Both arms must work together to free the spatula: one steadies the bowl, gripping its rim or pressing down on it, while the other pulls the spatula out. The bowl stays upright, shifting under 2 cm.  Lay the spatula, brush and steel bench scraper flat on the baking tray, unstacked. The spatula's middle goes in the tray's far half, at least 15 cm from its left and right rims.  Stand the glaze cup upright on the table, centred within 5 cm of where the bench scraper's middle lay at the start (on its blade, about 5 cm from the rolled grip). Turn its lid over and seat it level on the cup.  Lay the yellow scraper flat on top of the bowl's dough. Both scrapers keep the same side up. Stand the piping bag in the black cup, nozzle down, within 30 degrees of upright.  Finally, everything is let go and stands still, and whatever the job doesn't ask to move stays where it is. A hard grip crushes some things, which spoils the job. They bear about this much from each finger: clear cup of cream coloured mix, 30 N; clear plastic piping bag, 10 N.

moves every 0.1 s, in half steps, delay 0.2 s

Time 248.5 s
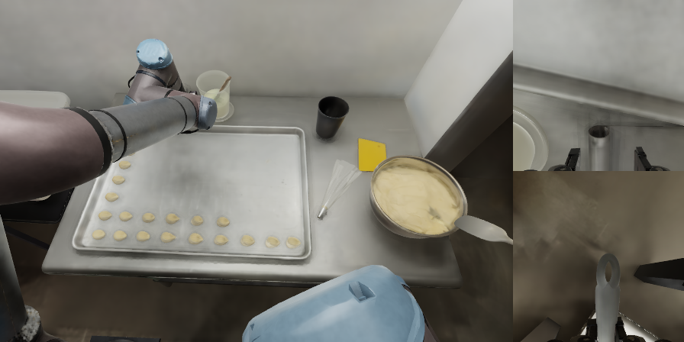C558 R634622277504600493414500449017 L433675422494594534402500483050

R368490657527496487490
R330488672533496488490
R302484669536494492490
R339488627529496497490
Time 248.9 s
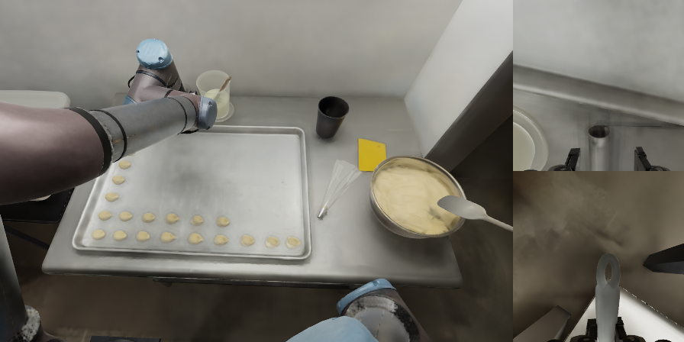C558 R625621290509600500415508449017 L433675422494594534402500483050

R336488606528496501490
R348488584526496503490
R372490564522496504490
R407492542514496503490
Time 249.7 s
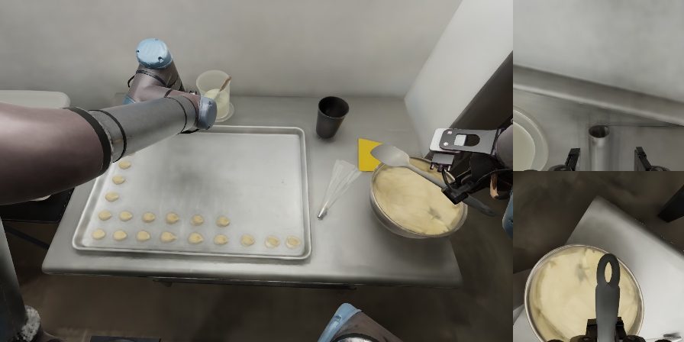C558 R592618313510597520416519449017 L433675422494594534401500483050

hold
hold
hold
hold
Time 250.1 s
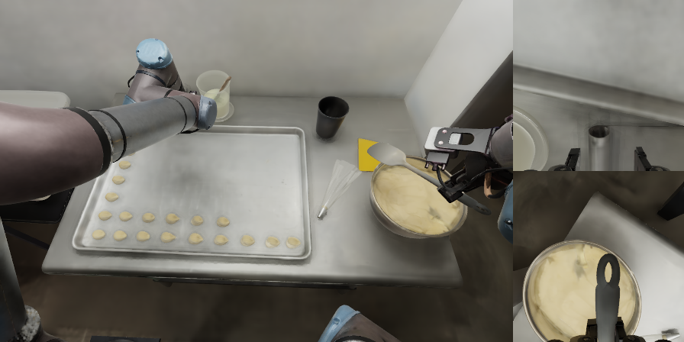C558 R590618314510597520416520449017 L433675422494594534401500483050

hold
R499504506
R494508521504498503490
R487518547506498503490
R474530577509498506490
R458544606513496506490
R437558633517496509490
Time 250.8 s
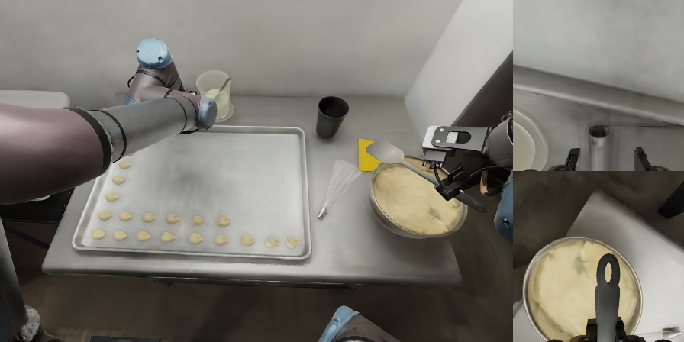C558 R590619316510597521417520448017 L433675422494594534401500483050

R413574655518494511490
R382590668520494514490
R351604672521492518490
R319620668521492520490
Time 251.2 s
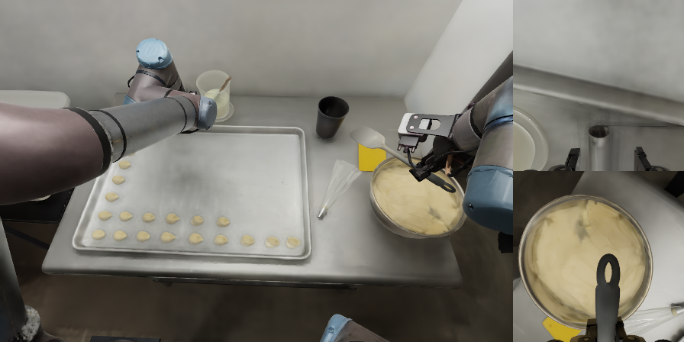C558 R584625331506596528417520448017 L433675422494594534401500483050

R349596625517492517490
R327604611515492519490
R306612595514492521490
R275628583514490525490
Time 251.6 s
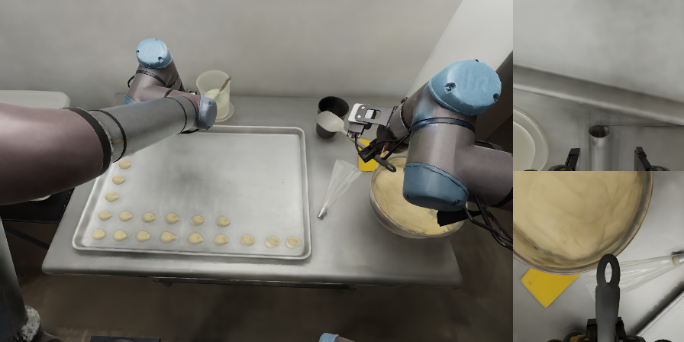C558 R565638351498593536417518447017 L433675422494594534401500483050

R316604560511492520490
R301610543510490522490
R292612523508490524490
R278620504508490526490
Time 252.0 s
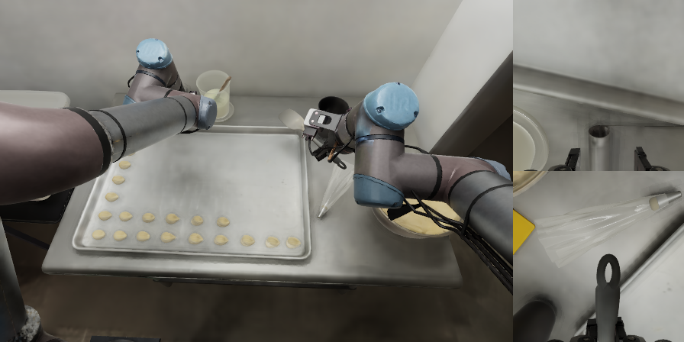C558 R542652362489591541417514445017 L433675422494594534401500483050

R273622487505490527490
R286616471503490527490
R312602462502490523490
R347584460501492518490
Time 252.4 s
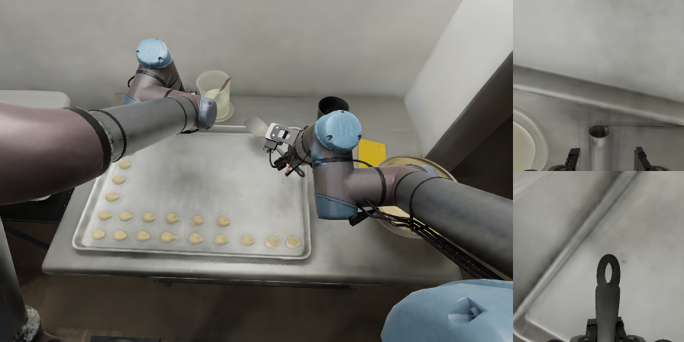C558 R517666363478588543419508442017 L433675422494594534401500483050

R388562465501494514490
R427540475500496510490
R458522484501498506490
R479510492
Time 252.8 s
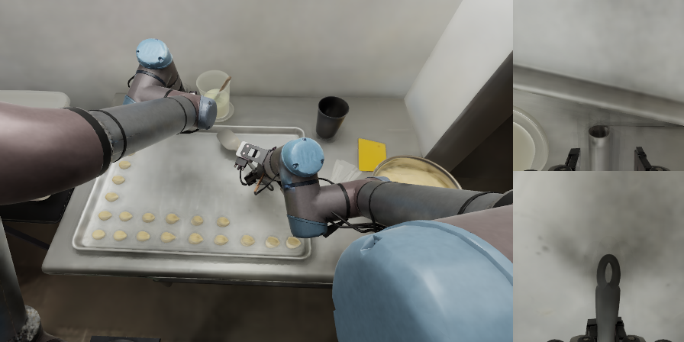C558 R497676359469585543420501440017 L433675422494594534401500483050

R491504496
R494502499
hold
hold
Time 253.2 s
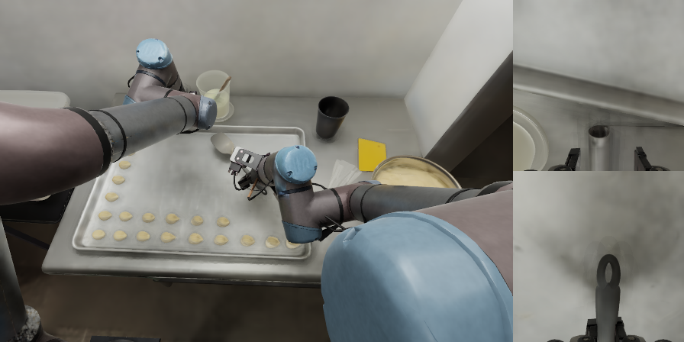C558 R493678358467584543421500439017 L433675422494594534401500483050

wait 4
R502500500
R502502500
R502506500
R502508500
R502508500
R502510500
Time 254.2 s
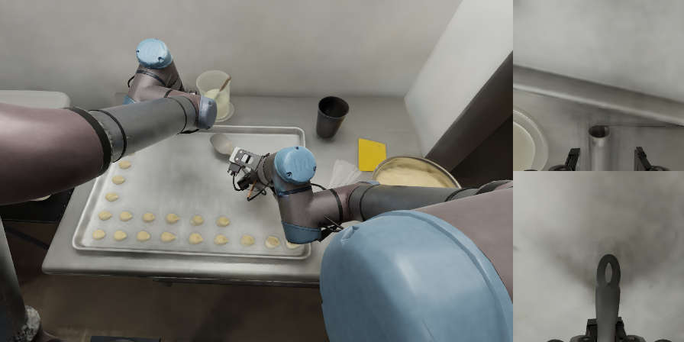C558 R493679358467584543421500439017 L433675422494594534401500483050

R500508498
R500508498
R500508498
R500510498
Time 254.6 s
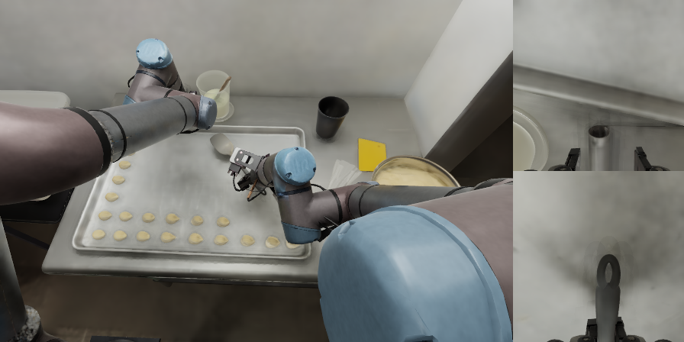C558 R493679358467584543421500439017 L433675422494594534401500483050

R500510498
R500510498
R500510498
R500510498
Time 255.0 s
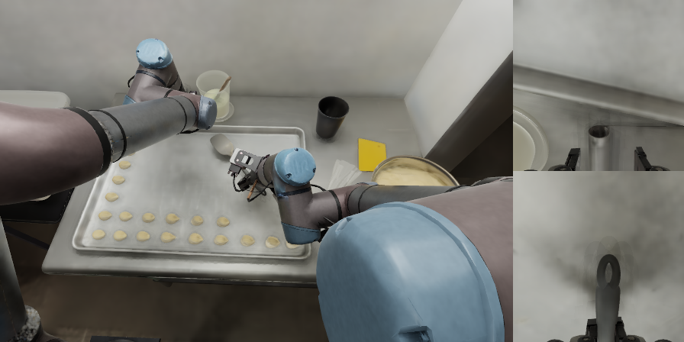C558 R493680358467584543421500439017 L433675422494594534401500483050

R500510498
R501510496
R501510496
R501510496
